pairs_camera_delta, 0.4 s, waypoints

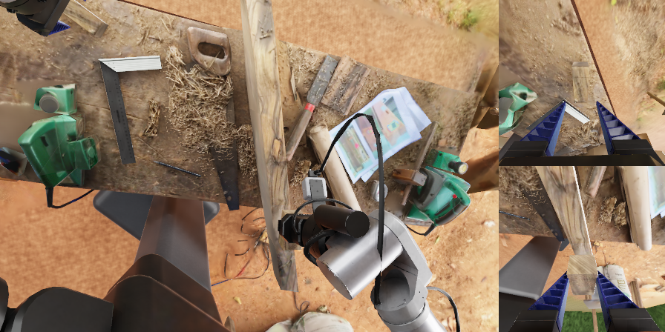R 103 132 685, -22 -2 98, 98 4 22, 46. L -356 -313 591, -14 -27 95, 59 -80 -14, 62. Camera 811, 19 30 -94

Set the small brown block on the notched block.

R: position x=-24 y=-39 z=-23 rotation rx=-5.4 ry=-8.7 rz=+28.8 grip=-14 | L: position x=+71 y=+67 z=-21 rotation rx=-2.0 ry=+2.2 rz=+0.7 grip=+1
